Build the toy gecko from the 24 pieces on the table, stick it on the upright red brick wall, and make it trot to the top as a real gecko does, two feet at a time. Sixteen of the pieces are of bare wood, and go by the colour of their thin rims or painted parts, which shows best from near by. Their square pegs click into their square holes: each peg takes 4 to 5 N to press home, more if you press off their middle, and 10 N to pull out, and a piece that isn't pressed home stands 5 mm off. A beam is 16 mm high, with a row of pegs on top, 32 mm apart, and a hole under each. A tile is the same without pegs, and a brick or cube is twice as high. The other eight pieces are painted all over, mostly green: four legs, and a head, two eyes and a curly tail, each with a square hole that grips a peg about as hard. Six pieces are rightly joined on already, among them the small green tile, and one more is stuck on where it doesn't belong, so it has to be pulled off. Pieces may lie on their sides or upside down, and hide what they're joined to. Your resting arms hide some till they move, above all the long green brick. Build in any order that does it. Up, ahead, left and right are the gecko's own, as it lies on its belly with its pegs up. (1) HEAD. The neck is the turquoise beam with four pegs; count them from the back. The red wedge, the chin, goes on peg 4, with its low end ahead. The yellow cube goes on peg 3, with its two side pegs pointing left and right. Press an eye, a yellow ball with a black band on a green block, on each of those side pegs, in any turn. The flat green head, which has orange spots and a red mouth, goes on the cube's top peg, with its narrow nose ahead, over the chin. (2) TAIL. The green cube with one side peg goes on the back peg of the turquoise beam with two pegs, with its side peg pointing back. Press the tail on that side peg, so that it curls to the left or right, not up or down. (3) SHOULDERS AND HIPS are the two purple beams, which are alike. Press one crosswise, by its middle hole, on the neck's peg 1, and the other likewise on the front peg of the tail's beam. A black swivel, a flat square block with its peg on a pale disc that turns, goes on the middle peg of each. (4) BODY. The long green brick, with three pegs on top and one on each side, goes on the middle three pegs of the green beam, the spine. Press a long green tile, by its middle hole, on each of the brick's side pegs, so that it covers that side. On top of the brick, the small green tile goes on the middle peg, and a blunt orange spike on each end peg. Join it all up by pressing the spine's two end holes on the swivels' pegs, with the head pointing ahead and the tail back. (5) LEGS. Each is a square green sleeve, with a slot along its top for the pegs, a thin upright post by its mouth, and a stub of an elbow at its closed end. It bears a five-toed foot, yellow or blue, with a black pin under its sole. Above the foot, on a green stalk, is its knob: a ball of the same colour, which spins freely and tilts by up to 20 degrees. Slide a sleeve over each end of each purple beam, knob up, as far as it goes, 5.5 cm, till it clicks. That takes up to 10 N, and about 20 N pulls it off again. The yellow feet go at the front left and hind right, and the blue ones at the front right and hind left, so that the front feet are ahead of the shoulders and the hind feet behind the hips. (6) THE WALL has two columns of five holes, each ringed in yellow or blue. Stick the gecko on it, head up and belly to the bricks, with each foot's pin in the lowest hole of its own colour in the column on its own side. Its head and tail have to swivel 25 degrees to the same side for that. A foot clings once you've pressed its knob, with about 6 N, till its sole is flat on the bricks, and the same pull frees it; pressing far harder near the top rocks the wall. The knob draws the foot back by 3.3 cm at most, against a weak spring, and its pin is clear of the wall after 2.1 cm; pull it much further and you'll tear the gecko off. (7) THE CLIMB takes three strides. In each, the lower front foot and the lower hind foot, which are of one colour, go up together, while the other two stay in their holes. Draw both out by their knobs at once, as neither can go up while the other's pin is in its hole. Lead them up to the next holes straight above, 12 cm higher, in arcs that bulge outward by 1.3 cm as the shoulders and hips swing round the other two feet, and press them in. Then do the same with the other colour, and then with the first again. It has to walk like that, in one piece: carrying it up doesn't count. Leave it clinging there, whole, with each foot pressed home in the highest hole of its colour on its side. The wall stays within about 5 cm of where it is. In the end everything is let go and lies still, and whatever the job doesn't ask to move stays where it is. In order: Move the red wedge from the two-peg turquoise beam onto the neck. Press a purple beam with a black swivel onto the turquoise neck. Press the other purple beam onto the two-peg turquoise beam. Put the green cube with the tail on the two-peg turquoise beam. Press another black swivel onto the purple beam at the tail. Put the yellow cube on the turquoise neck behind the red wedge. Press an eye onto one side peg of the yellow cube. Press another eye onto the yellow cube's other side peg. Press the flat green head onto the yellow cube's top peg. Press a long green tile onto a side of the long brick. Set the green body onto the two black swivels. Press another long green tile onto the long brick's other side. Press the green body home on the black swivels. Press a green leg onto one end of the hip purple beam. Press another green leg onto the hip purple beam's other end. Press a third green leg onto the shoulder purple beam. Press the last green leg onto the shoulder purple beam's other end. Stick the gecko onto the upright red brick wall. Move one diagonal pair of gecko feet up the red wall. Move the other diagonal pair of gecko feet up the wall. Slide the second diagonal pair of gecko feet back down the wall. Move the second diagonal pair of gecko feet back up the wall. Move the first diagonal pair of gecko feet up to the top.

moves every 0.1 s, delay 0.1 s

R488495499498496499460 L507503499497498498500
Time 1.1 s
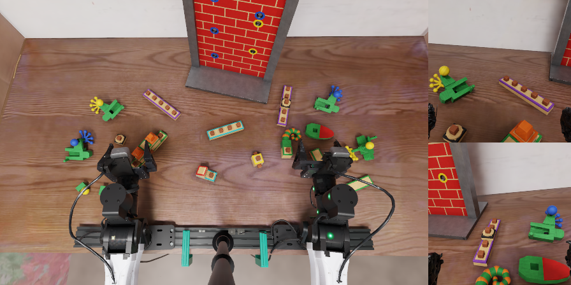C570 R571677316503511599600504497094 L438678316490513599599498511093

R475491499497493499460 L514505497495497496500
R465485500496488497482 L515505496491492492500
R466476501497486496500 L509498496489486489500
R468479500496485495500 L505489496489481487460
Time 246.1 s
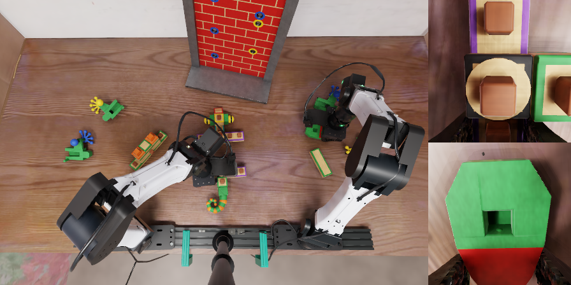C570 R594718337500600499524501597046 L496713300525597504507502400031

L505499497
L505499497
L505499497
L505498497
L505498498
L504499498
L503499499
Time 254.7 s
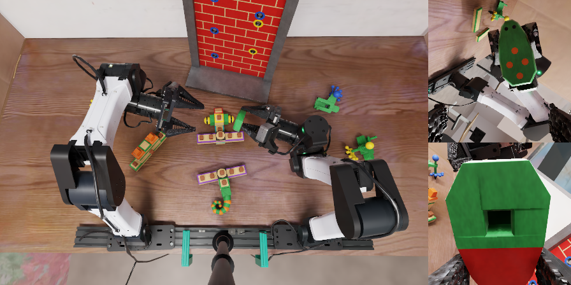C570 R516667331407497535526426562046 L489659325594532487534416543075

R497509503496501500490 L516494507476492498500
R497509503495501500490 L520496505482494498500
R497509503495501500490 L520498499484495498500
R497509503496501500490 L517498494486496498500
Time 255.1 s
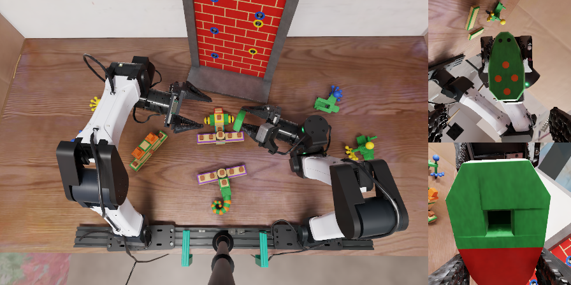C570 R516667331407497535526427563046 L495660329595529488531424557075

R497509503496501500490 L510492491489497498500
R497509503496501500490 L507488491492498498500
R497509503496501500490 L508489492496498498500
R497509503496501500490 L509490492
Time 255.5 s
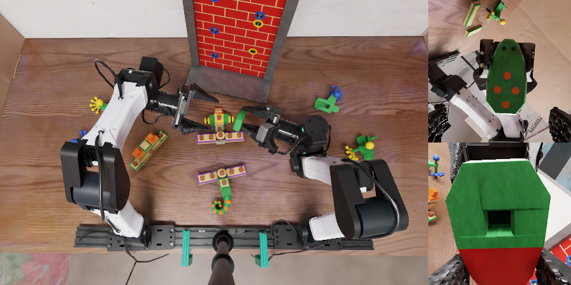C570 R516667331407498535526427563046 L499662330595528488529429564075

R497509503496501500490 L508490490497499499500
R497507502496501500490 L507490490497499499500
R498504502497501501490 L508491491
R499503501 L505491492
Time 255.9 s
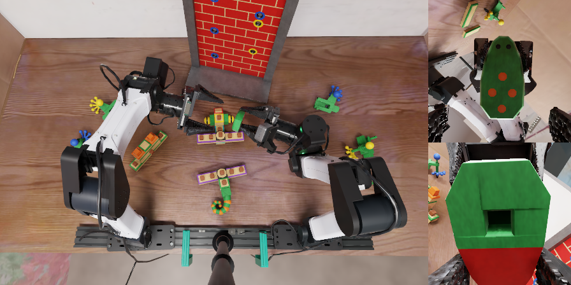C570 R516669332407498536526428564046 L502662329596527488528429565075

R499503501 L502490492
R499502500 L500491493
L500491494
L500490494
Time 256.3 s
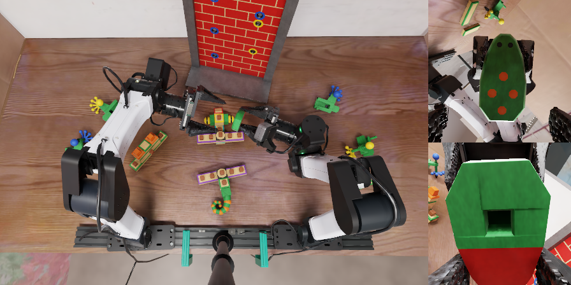C570 R515669332407498536527429565046 L503663329596527488528432567075

L499490494
L499490494
L499490494
L499490494
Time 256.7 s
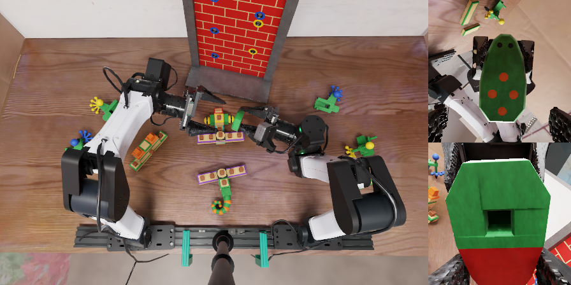C570 R515669332407498536527429565046 L503663329596527488528432568075

L499490494
L499490494
L500491495
L500495496
